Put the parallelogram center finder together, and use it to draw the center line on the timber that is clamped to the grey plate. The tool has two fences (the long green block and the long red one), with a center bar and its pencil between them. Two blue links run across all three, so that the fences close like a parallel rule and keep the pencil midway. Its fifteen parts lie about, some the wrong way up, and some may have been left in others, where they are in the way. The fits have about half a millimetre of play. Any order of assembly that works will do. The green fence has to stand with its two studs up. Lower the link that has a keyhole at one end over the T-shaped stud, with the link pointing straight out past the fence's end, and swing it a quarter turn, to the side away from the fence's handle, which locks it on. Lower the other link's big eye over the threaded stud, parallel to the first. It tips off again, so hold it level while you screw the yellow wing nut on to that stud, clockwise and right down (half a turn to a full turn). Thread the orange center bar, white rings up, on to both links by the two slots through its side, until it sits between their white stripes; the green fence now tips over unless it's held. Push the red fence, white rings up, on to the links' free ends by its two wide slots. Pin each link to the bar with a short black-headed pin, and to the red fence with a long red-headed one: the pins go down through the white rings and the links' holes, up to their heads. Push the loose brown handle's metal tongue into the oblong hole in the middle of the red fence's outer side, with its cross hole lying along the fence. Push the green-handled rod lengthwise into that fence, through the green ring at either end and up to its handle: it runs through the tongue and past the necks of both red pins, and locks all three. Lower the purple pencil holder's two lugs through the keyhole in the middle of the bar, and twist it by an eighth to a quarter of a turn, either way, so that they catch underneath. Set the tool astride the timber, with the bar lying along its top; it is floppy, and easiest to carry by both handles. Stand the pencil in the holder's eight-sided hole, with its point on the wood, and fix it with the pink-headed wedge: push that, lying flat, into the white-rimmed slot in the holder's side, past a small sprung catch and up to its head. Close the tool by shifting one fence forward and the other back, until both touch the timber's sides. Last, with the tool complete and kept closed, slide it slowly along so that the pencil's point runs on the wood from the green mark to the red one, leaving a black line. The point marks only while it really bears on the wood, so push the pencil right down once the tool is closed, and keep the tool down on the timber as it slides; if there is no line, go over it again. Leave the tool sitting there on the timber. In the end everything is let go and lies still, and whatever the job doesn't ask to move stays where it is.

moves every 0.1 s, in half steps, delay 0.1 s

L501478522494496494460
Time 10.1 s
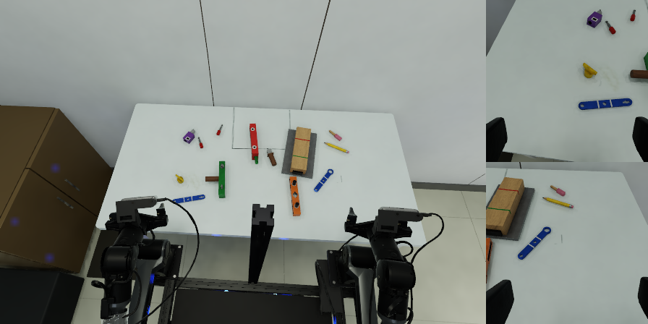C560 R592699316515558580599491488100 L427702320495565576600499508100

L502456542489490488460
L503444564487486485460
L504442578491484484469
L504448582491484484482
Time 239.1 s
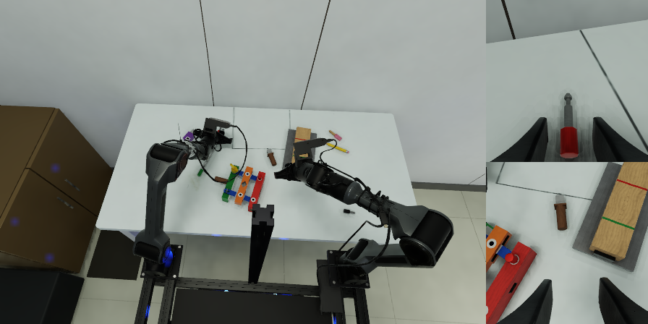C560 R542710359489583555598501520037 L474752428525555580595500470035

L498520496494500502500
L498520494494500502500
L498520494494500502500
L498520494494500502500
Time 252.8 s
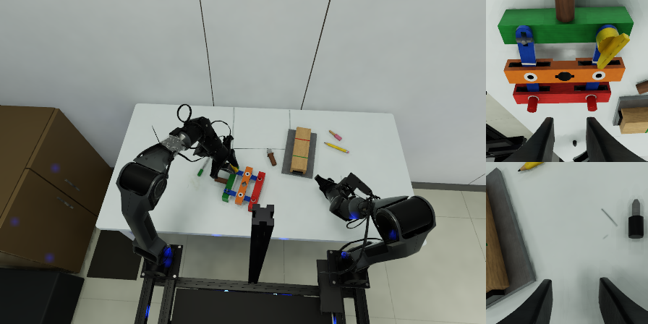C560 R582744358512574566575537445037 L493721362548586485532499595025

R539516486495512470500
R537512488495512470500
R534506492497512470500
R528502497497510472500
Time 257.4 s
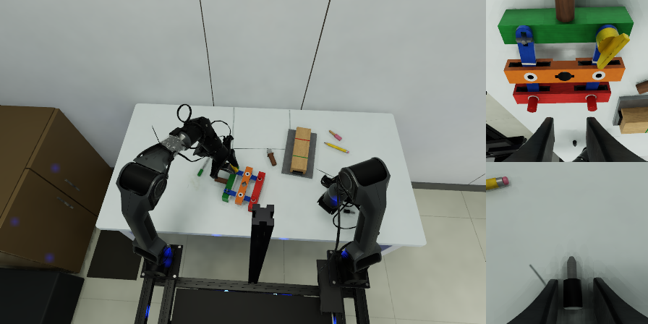C560 R601754363552565555572501430027 L493721362548586485532499595025

R500500500500500500473
R500500500500500500487
R500500498498500500488
R500500498498500500488
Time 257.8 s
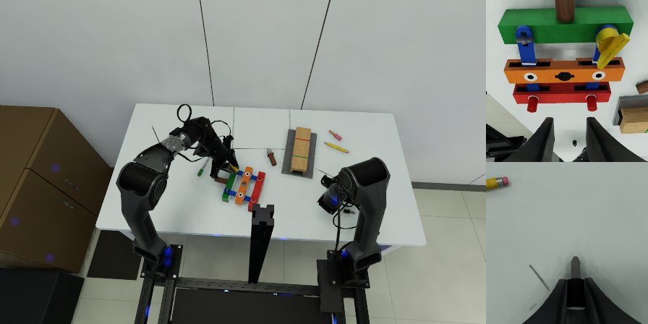C560 R601754363552565555572501430014 L493721362548586485532499595025

hold
hold
hold
hold
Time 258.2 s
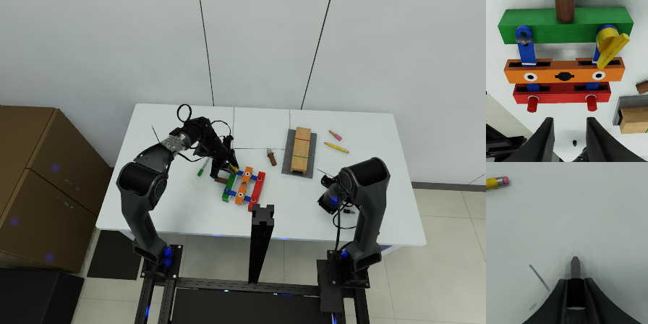C560 R601754363552565555572501431013 L493721362548586485532499595025

R498478500
R498454500500500500490
R496454500506502508490
R494464498511504517490
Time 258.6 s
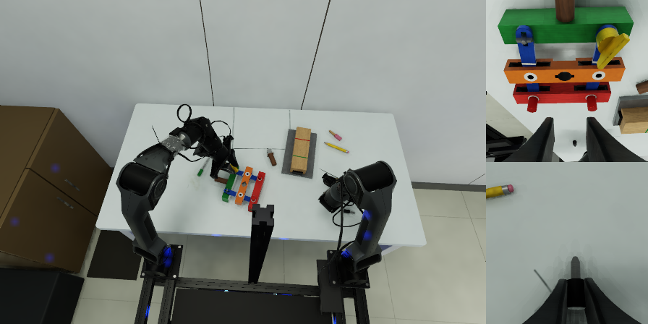C560 R601750363552565555572501431013 L493721362548586485532499595025

R484476499515506529490
R476482497516506537490
R462486498516502541490
R454488500514500543490
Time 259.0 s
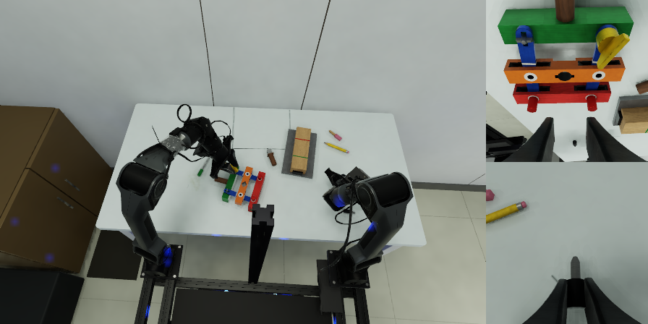C560 R599745364544568560567520429013 L493721362548586485532499595025

R446490501512498543490
R442492501510498546490
R434492499508498546490
R428492499504496546490
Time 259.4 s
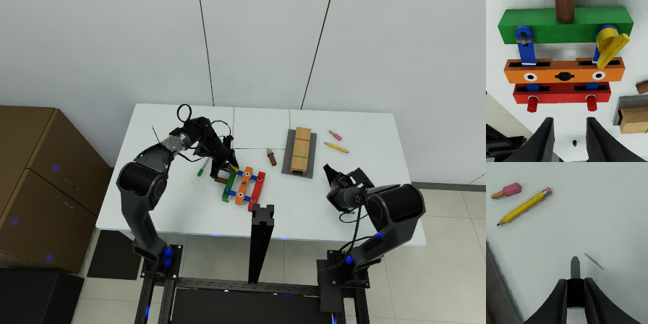C560 R590742366526571565559542431013 L493721362548586485532499595025

R420492500500494546490
R414490504500492546490
R406486509496492546490
R402484509494492546490
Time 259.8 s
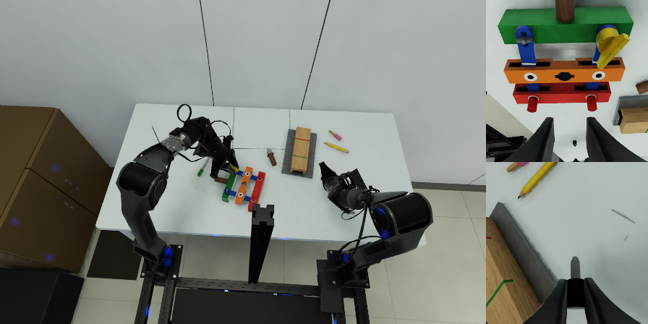C560 R578741366506575566547556432013 L493721362548586485532499595025

R430488505495494530490
R430488503491494528490
R424486504489492529490
R430486503489492527490
